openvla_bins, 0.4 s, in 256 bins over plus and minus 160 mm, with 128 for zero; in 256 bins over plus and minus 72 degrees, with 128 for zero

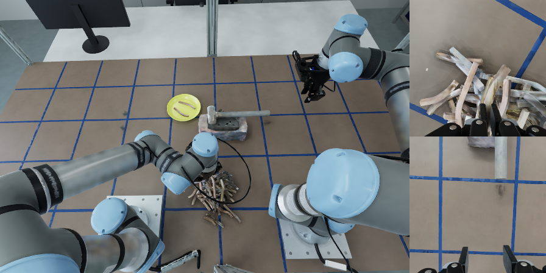R 405 -161 871, 0 49 87, -7 -87 49, 42. L 7 171 895, 3 49 87, 90 -39 19, 8. Camera 975, -3 -49 -87

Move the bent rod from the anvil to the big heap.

128 128 128 128 128 128 123 129 130 132 128 128 128 0
